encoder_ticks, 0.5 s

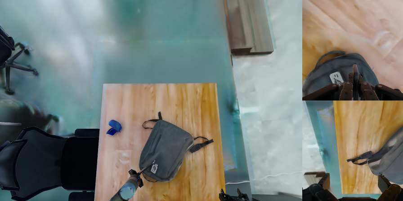R joints 45 -127 111 -96 -70 -40, 374 -407 416, 48 1 -88, 0 100 1, 88. L joints 46 -100 116 -119 -85 9, 438 144 239, 22 -8 -97, 77 63 12, 10. Camera 548 -8 1710, 27 4 -96, 1 -100 -4
2558,601,3314,959,1250,1588,88,2572,912,3366,699,1079,2145,10

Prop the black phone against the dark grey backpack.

2558,600,3315,958,1251,1587,88,2576,987,3387,789,1124,1704,0
